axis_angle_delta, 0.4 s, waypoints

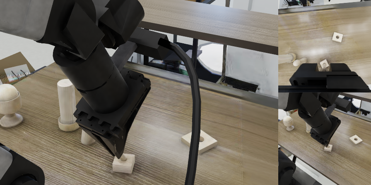R 200 -25 44, 50 -7 -86, -12 -99 1, 6. Camera -161 -277 402, 74 44 -51, 51 -86 0

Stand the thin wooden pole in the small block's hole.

position: -0.2 0.1 0.2; rotation: 0.12 0.99 0.00 9.3; gripper: 0.0
